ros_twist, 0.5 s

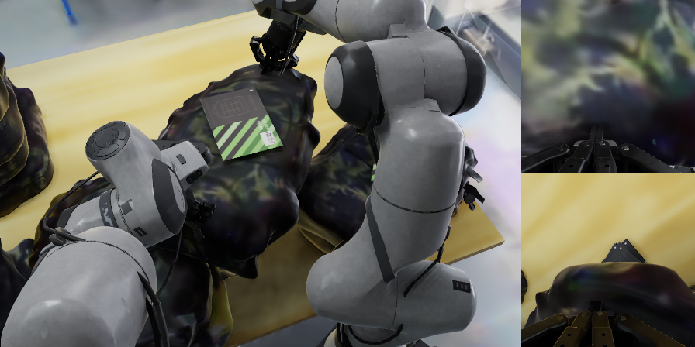R 582 -578 365, 27 26 -93, -80 -47 -36, 0. L 375 -173 375, -5 -32 -95, -85 -48 20, 0. Camera -77 119 1252, 41 -43 -81, -72 -69 0

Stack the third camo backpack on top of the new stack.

right_twist: {linear: {x: -0.080, y: -0.106, z: 0.000}, angular: {x: 0.00, y: 0.00, z: -0.19}}
right_gripper: {position: 0.000}
left_twist: {linear: {x: -0.008, y: -0.081, z: 0.001}, angular: {x: 0.01, y: -0.01, z: -0.19}}
left_gripper: {position: 0.000}
